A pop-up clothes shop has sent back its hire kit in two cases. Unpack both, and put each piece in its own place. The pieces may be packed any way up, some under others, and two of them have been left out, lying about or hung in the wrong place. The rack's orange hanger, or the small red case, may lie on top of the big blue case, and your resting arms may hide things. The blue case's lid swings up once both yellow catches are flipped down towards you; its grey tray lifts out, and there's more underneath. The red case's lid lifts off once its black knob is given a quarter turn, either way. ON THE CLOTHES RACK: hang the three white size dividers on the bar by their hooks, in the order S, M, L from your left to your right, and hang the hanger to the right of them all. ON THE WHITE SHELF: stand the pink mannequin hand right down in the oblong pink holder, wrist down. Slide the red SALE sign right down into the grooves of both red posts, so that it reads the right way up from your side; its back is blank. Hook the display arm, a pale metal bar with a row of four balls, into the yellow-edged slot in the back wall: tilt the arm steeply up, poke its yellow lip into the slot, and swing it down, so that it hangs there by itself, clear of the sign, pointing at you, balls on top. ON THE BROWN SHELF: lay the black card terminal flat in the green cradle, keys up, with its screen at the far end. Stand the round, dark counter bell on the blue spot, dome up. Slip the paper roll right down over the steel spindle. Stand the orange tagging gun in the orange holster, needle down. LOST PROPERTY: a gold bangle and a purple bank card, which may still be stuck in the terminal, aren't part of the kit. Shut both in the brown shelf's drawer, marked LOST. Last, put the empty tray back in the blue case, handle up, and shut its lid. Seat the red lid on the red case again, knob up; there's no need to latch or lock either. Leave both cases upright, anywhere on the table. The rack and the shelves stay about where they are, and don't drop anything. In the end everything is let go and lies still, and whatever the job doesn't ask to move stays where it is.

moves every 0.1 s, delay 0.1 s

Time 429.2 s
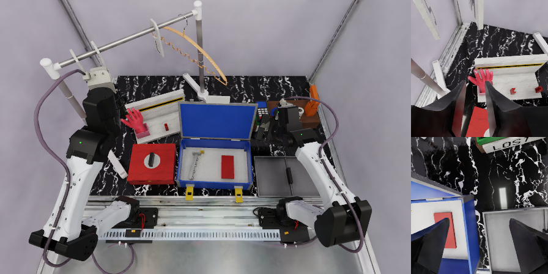C560 R562699368492578562597521486081 L427645375472525593596503528024

R473509475493507498500
R472512477493504496500
R473514479492503495500
R472517481491502494500
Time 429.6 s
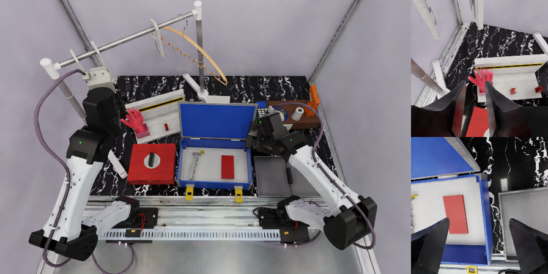C560 R550702359492582556597519487081 L427645375472525593596503528024

R482514489493503495500
R481513491494502495500
R479513491494501495500
R472517488492498493500
